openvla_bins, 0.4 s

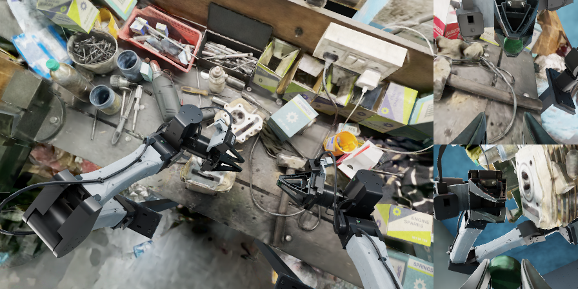R 175 97 659, -93 -31 19, -3 58 81, 24. L 58 52 674, 90 42 12, -27 75 -60, 27. Camera 844, 0 -18 -98

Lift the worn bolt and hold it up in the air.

143 126 127 139 148 110 32 99 106 135 144 108 135 71
